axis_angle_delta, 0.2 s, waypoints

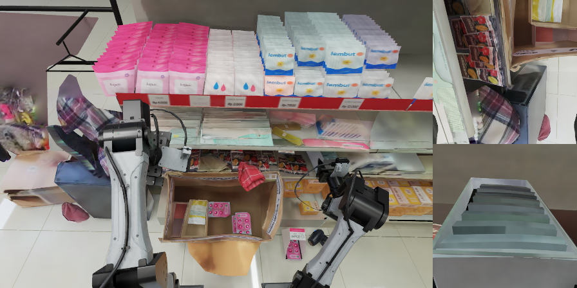R 473 -435 495, 100 -4 -1, -4 -100 8, 62. L 312 213 735, 41 -9 -91, -90 13 -42, 98. Camera -59 73 1268, 63 -3 -77, -3 -100 2

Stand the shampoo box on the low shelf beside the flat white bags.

right position: -0.2 -0.2 -1.6; rotation: -0.78 0.36 -0.51 1.0; gripper: 2.1
left position: 0.0 0.0 0.0; rotation: 0.39 -0.19 -0.90 0.1; gripper: 9.8
